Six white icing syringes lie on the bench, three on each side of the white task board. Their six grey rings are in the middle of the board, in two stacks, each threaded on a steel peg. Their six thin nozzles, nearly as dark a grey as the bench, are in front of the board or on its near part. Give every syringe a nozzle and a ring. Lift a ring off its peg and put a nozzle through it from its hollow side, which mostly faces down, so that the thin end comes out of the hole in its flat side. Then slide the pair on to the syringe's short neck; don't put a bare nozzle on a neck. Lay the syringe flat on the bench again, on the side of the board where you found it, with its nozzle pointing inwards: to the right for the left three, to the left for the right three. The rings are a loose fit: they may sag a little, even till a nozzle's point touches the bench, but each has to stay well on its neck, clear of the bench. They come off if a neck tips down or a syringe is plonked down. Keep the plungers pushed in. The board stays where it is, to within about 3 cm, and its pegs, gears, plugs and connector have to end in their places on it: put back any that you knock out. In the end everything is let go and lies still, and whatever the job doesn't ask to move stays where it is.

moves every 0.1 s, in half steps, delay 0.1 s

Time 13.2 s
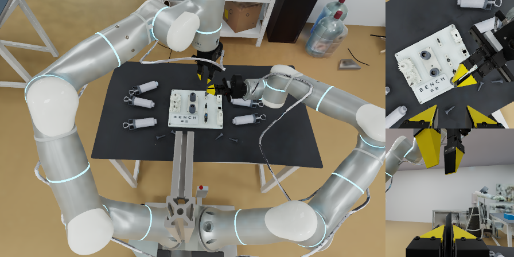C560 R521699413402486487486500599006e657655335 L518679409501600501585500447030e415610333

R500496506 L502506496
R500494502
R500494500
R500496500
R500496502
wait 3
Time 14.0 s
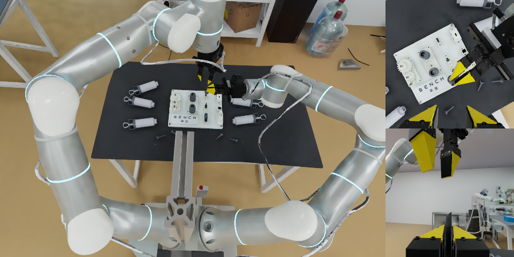C560 R521698414402485487487500599006e657656336 L518680409501600500585500447030e415610334

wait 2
L502506504498500502488
L504512506498500502488
L511526513500500500493
L513536521
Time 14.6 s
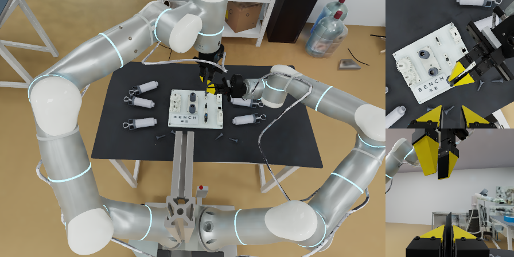C560 R521698414402485487487500599006e657656336 L519681409500600500585500447019e416611335

L511544519
L509544518
L505530514
L501526510
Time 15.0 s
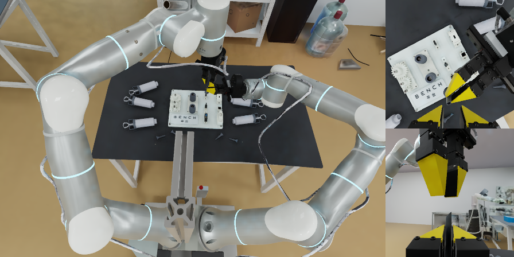C560 R521698414402485487487500599006e657656336 L522688412500600500584500446018e419613337

L500522508
L498524506
L496518502
L496516500
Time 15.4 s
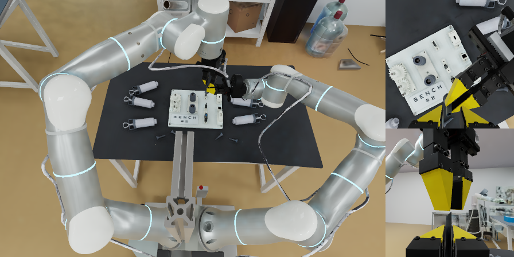C560 R521698414402485487487500599006e657656336 L523692413501600500584500446018e419614339

L496514502
L496516502
L496516502
L496516500
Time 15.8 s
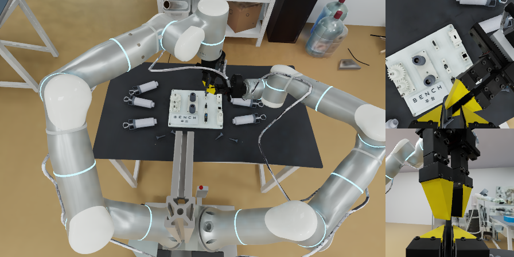C560 R521698414402485487487500599006e657656336 L523693414501600500584500447018e419615339

L496516500
L496512500498500502482
L496508502498500500482
L500504502500500500494
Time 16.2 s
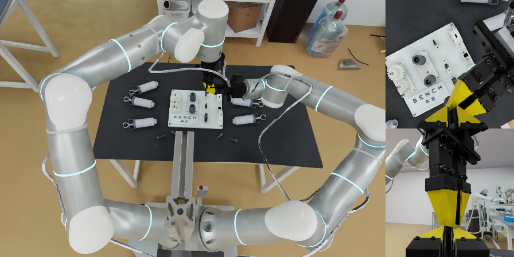C560 R521698414402485487486500599006e657657336 L522695414500600500585500447006e419615340

L500504500
L500504498
L500504498
L500504498
L500504498
L500504498
L500504498
L500504498
L500504498
L500504498
L500504498
L500504498
L500504498
R500498498500500500529 L500504498
R500498498500500500529 L500504498
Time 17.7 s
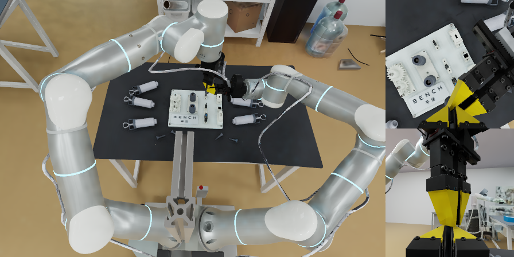C560 R521698414402484487487500599010e657657336 L522695414500600500585500447005e419615340

R502500500500500500520
R504504502
R504504502
R504504502
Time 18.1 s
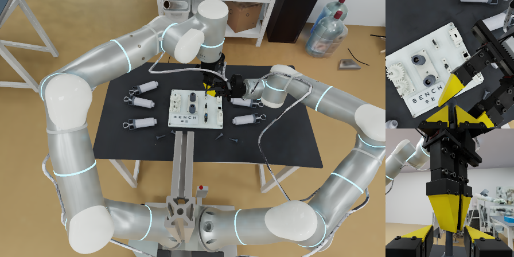C560 R520698414402484486486500599033e657656336 L522696414500600500584500446005e419615340

R504504502
R502502502
hold
R518504503
R532506506
R553508513499504490500
R563508515501506484500
R551498511505510474500 L497508488
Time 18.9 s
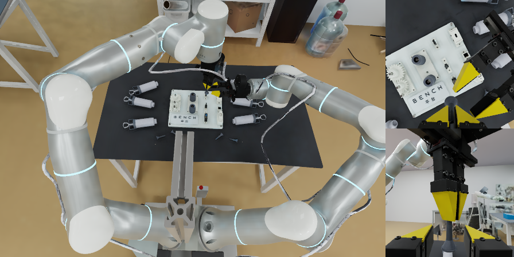C560 R527699415402488487487501599033e659654333 L522696414500600500584500447005e419615340

R532494506502512466500 L495518476
R514482493504510468500 L488532455498506500496
R508482492504508470500 L483542443498510500496
R506490492503506474500 L481542445498510502496
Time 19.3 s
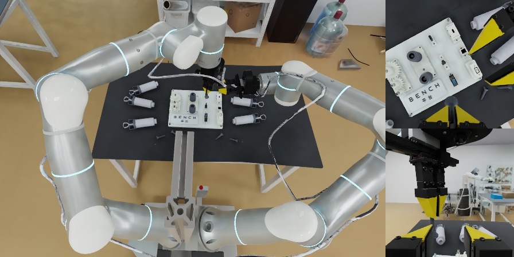C560 R535699418401510496497501600033e659644324 L522700408501600501583500445005e416614338

R506490494503506476500 L481542443498516502496
R508494496501508476500 L483542441498522500496
R508490496501508476500 L480546435498524500496
R502492494501504486500 L486530459498514500496
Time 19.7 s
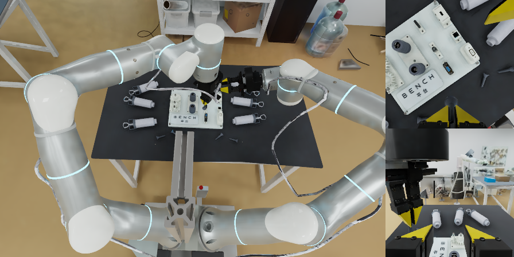C560 R537698418404527503503501600033e658635319 L519708398500600501576500435005e411613337

R502494494501504484500 L488530459498516500496
R508498500499510478500 L488536455500522500496
R508490496501510476500 L483550439498524502496
R506490492499508476500 L485556441498526500496
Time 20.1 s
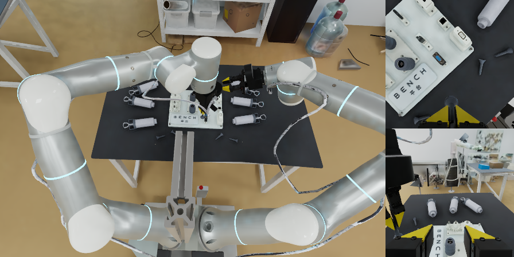C560 R540697419409540509510501599033e656630315 L517715389500600501566500425005e408613336

R508494496499508476500 L485560449498526500496
R508494498499510476500 L483562451498524502496
R508494496497510476500 L486566455498524500496
R508494496497510476500 L490568456498526500496
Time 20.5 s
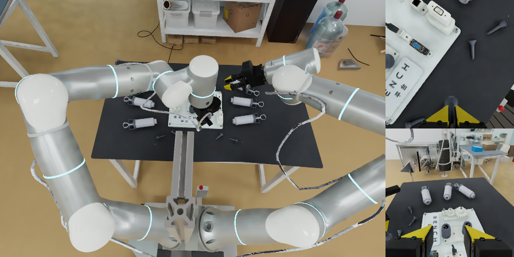C560 R542696419418555514518502598033e653624311 L515726380500600501551501414005e406614337

R510492497499510478500 L488572457496524502496
R514492497497514474500 L490572460496524502496
R516492499492518470500 L490574462496522502496
R516490499492516470500 L491562474498512502496
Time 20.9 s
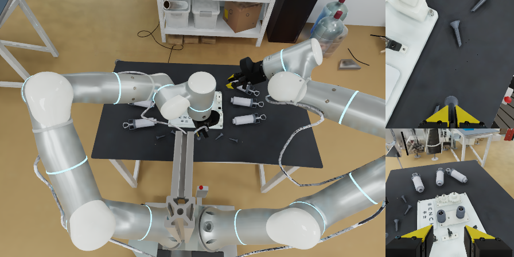C560 R546695420431570520530502596033e650619307 L514739373500600501535501406005e406617341

R516492499492516470500 L491548484498506500496
R518490501491520472500 L496534494
R518490501489520473500 L494532496
R518488503489520475500 L496524498
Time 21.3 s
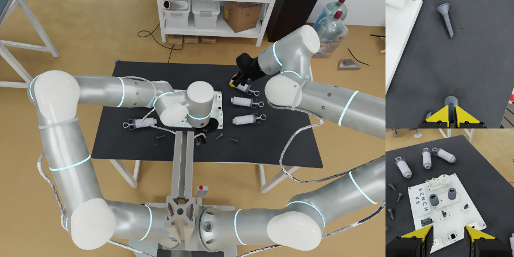C560 R550694420450584522544502590033e646615305 L513747371501600500530500405005e408620345

R518482507491522476500 L496518498
R516482507489522477500 L498508500
R514484507487522479500 L498504500
R515482511487524481500 L498502500500498500526
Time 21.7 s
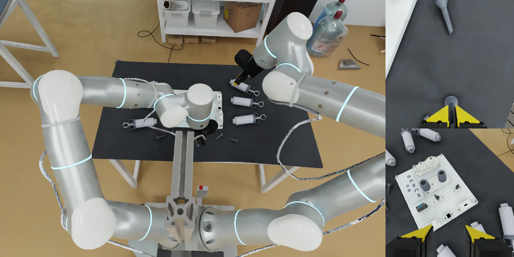C560 R555692420470593520558502581033e642612304 L513750371500600500530500405005e408621346

R515480511489524481500 L498502500500498500526
R515480511487524483500 L498490500500500502518
R513480509487524483500 L498478500
R515482511487526485500 L492456506500504498500
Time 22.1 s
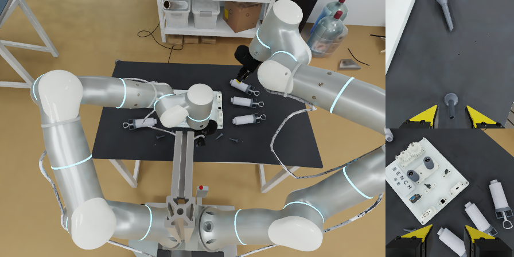C560 R560690421486598513573501569033e636609307 L512750370499600499531500405029e408621345

R513482511485526487500 L483440513500506498500
R513484511487524491500 L461448520502510498500
R509484514492518492500 L451464523502514498500
R506488508494514494500 L449478519500510500500
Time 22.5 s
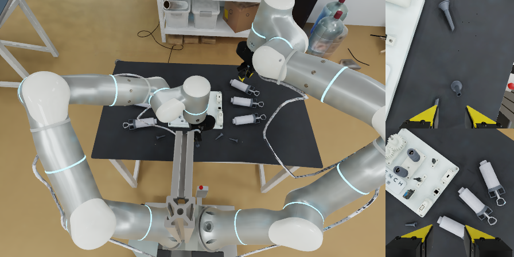C560 R564688422496600504584501555033e629607310 L507741373500600499523500403030e402618341

R502492506496510496500 L465486514500506500500
R500494504498506498500 L472492509502506500500
R500496504498506498500 L472498507500506500500
L474498507500504500500
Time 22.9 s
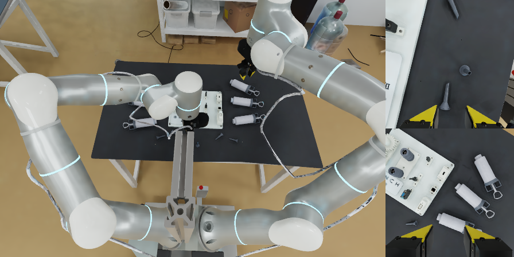C560 R565687423499600502587501549033e626607312 L500739375499600500516500401030e396617339

R498498502498502498500 L476500509500502500500
L480500507500504500500
R498496500500504498500 L484500505
L486500505500502500500
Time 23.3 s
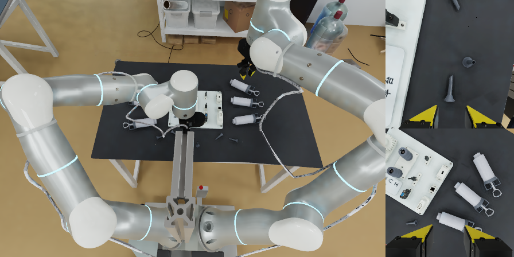C560 R565686423499600501588500547033e625606312 L497739376499600500513500401030e393617338

L488504503
L488506503
L490508503
L494504502
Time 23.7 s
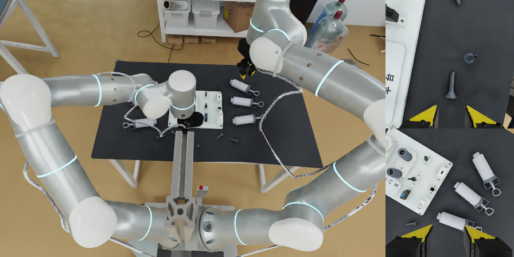C560 R565686423500600501588500547033e624606312 L495740377499600500512500401030e392618337

L496502502
hold
hold
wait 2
L504506500500502500490
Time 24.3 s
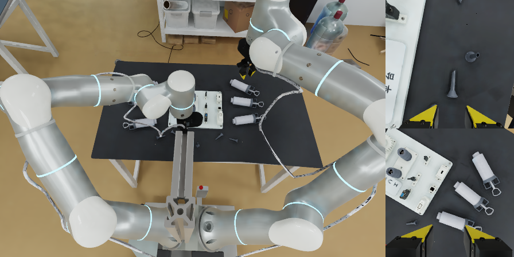C560 R565686423500600500588500547033e624606312 L494740377499600500512500401030e392618338

L510516499500504500490
L520536497500506500495
L526552497500506500500
L518562497
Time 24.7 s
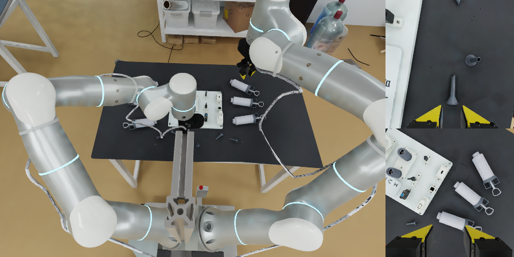C560 R565686423500600500588500547033e624606312 L497744377500600501509501400020e394620340

L512566497498502500500
L504558500
L500548498
L500530500
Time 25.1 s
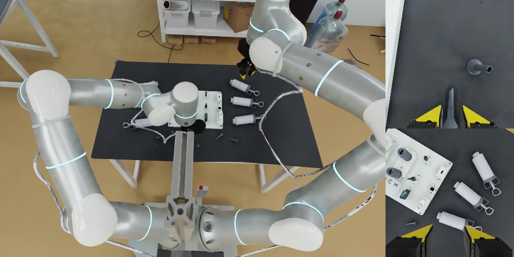C560 R565686423500600500588500547033e624606312 L499756377500600500507500400020e398624347

L502518500
L502508502500500500480
L502502502500500500480
L502500504500500500493
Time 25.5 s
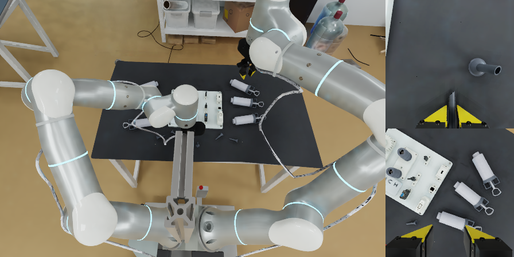C560 R565686423500600500588500547033e624606312 L499759376500600500507500400007e400626348

L502500504500500500495
L502500502500500500495
L500500500500500500495
hold
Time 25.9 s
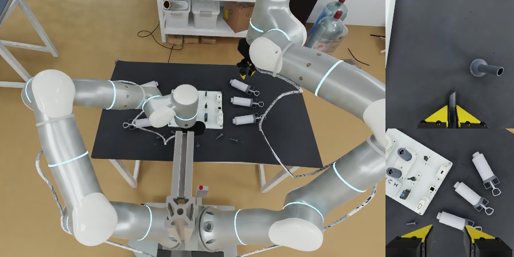C560 R565686423500600500588500547033e624606312 L499759377500600500507500400006e399626348

hold
L500484500
L500470500
L502442502
L504424502
L506424504
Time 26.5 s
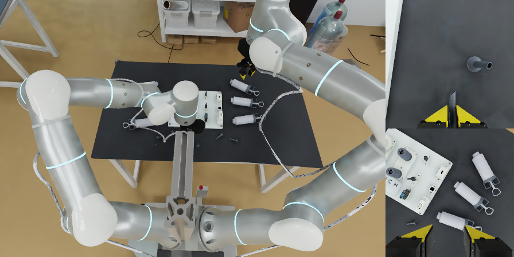C560 R565686423500600500588500547033e624606312 L498753377499600499508499400006e398623345

L503424510502504498495
L499422514502508498495
L499418522504508498495
L496420532504512494495
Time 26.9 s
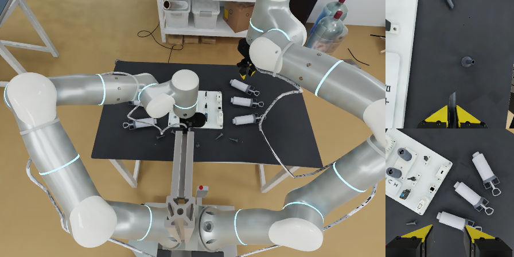C560 R565686423500600500588500547033e624606312 L497739378499600498503498400006e394619339

L492424540504516492495
L486432545502512492495
L484434545501510482495
L485434547498512472495
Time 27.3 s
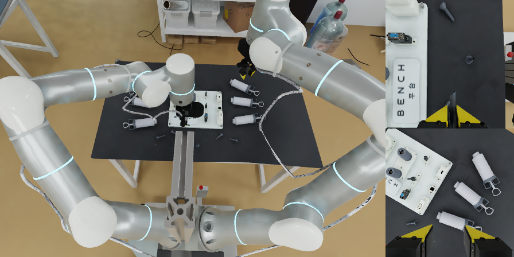C560 R565686423500600500588500547033e624606312 L496726384505600499491499400006e388617335

L480456533499506480495
L481466527497502478495
L491458525496506468495
L484460529494502462495
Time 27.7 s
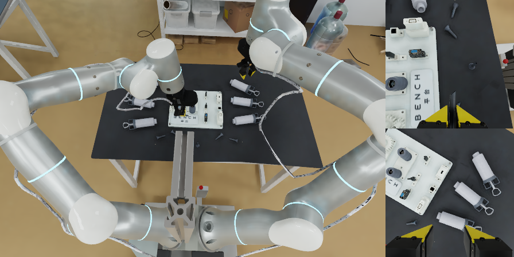C560 R565686423500600500588500547033e624606312 L494716391523597496484500401006e379619332

L479466525492502462495
R490500499 L483474519492502464495
R480498497 L491478519492502464495
R453494490 L499484520490500462495
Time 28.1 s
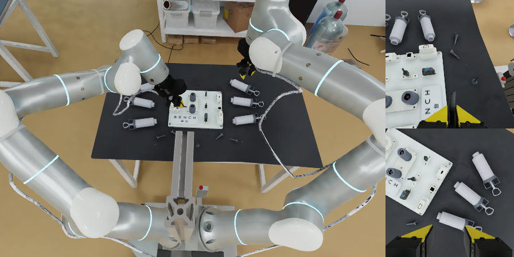C560 R564686423500600500589500546033e623606313 L493708396548587491480501402006e369623329

R433490486 L503488522490500462495
R421486482 L505494518490500464495
R419486482 L511496515490500466495
R441490489 L508502506493502478495
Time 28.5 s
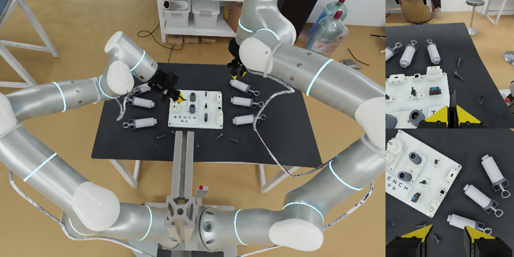C560 R553685420500600500589500546033e618605314 L493704402569571486480501402006e362630331

R441490489 L510500505493502478495
R433488486 L515490513492502470495
R443490487 L509498510493500476495
R439490485 L508500508493500476495
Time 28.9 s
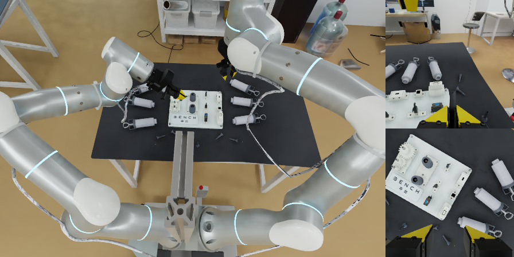C560 R542683418500600500589500546033e612604315 L495703405581557483479500402006e359637335

R433490486 L513490509492500470495
R443490487 L508496508493500478495
R439490487 L508498506493500476495
R433488486 L513490511492500468495
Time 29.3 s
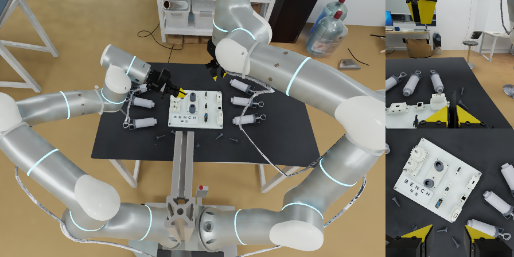C560 R531681416500600500589500546033e606603316 L496702407589541481479500402006e356645339

R443490487 L508498508493500476495
R439490485 L508498506493502476495
R433490486 L513488509494502470495
R443492487 L509494510493500476495
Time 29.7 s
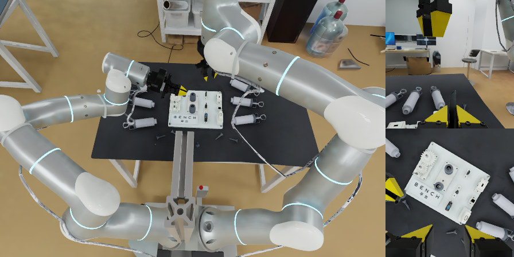C560 R520680414500600500589500546033e600602316 L498700410595523479479501402006e353654342

R447492487 L505496510493500480495
R453492490 L507492510495500478495
R453492490 L507494510495500480495
R459494490 L504496506495500482495
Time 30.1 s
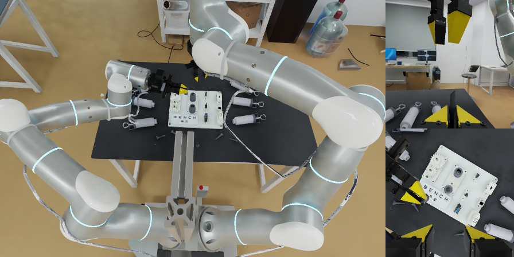C560 R511678412500600500589500546033e593603317 L499699412597507479479500402006e351664345

R468498492 L504494508497500484495
R474502493 L504494508497500484495
R478504493 L504494508495500486495
R482502493 L502496506495500488495
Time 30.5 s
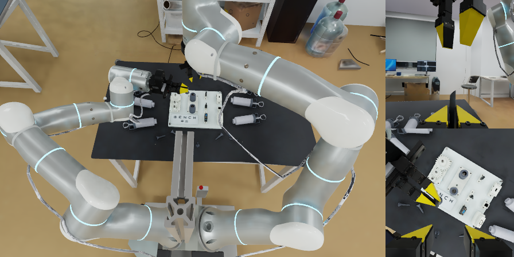C560 R506678411501600500589499546033e590603318 L500699413598496479479500402006e350672347

R482502495 L502496506497500490495
R484500495 L502496506500500492495
R486504497 L502496506499500490495
R490508497 L502494506497500488495
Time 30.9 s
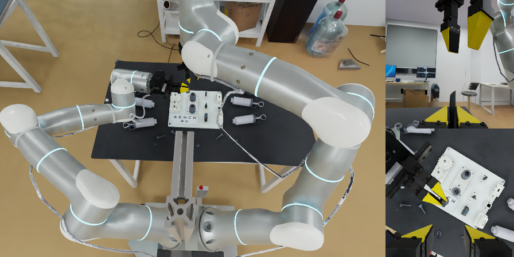C560 R504679410501600500589499546033e588603318 L500698414597489478478500402006e350677348

R492506496 L500498506498500492495
R496504496
R496502496
R496502496
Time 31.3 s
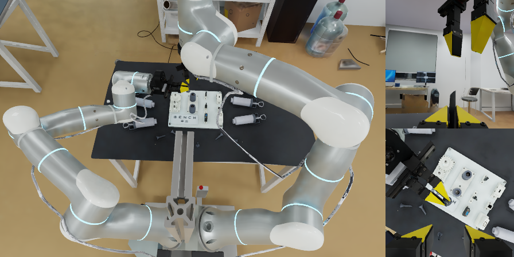C560 R503680410500600501589499546033e588603318 L500698415596485479478500402006e350680349

R496502496
R498502498
hold
hold
